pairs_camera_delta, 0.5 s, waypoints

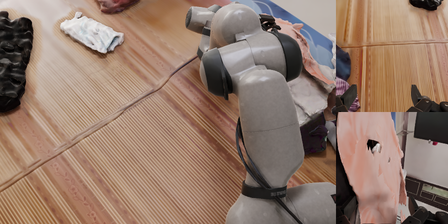R 387 -268 1333, 91 12 39, 35 -71 -61, 89. L -470 291 662, -28 17 94, 80 -50 33, 89. Camera 1059, 0 -55 -84

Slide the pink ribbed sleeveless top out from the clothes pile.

R: position x=+18 y=+0 z=+0 rotation rx=-0.2 ry=-1.4 rz=+0.7
